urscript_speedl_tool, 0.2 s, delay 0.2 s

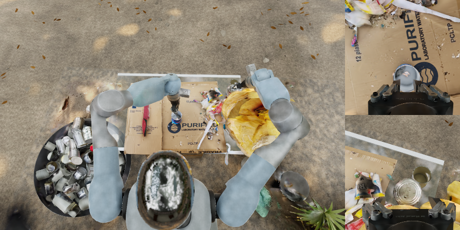R 380 1092 719, -14 90 41, 95 0 32, 90. L 3 1127 566, 9 100 -2, -20 0 -98, 28. Camera 1692, -2 90 44, 100 2 0

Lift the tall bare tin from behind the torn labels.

speedl(in_tool([0.005, 0.007, 0.033, -0.05, -0.05, 0.04]), a=5) # right
rq_move(33) # right
speedl(in_tool([-0.003, -0.006, -0.009, 0.14, 0.15, -0.05]), a=5) # left
rq_move(89) # left
